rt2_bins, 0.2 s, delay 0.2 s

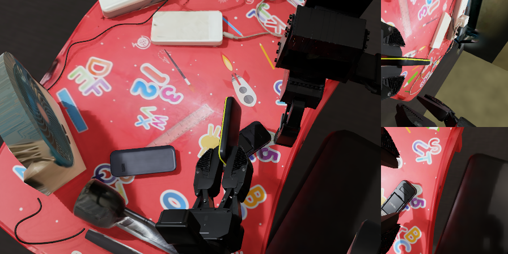R 201 -95 103, 5 3 -100, -33 94 1, 69. L 249 8 87, 33 -93 -18, -81 -38 44, 14. Camera 126 324 985, 20 -33 -92, -85 -52 0

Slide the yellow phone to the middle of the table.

0 133 132 132 129 126 157 39 128 127 128 158 55 107 255
